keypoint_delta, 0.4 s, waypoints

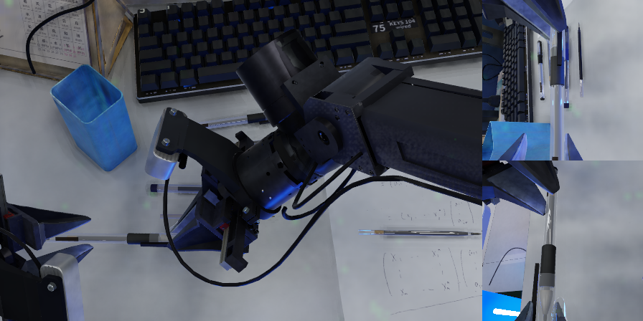R -91 617 294, -77 61 -22, 5 39 92, 14. L -188 611 294, 68 45 57, -3 80 -60, 25. Camera 715, -5 85 52, 100 6 0

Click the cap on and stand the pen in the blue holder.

R510492500500506515498494489 L473483476499508495500503502
